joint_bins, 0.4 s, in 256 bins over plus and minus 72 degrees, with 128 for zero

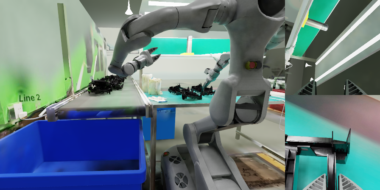R joints -18 -37 -71 -56 56 -44 7, 799 -281 34, 62 10 -78, 38 -90 20, 15. L joints 135 73 -28 -83 -146 71 -56, 409 326 356, 60 -70 39, -2 48 88, 41. Camera -617 553 242, 98 -11 -19, -12 -99 0

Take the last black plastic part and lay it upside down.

128 129 128 129 128 128 129 84 128 128 128 128 128 128 128 88
